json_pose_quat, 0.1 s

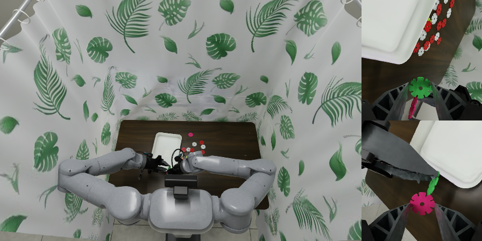R 243 78 121, 0 58 -82, 39 -75 -53, 31. L 275 94 118, 1 -82 -58, 39 -53 76, 31. Camera -122 -12 1320, 52 3 -85, 3 -100 -1
{"right": {"position": [0.243, 0.078, 0.121], "rotation": [0.298, -0.933, -0.191, -0.060], "gripper": 0.031}, "left": {"position": [0.275, 0.094, 0.118], "rotation": [0.452, 0.870, 0.176, -0.087], "gripper": 0.031}}

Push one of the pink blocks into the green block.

{"right": {"position": [0.250, 0.078, 0.121], "rotation": [0.297, -0.934, -0.189, -0.061], "gripper": 0.024}, "left": {"gripper": 0.024}}
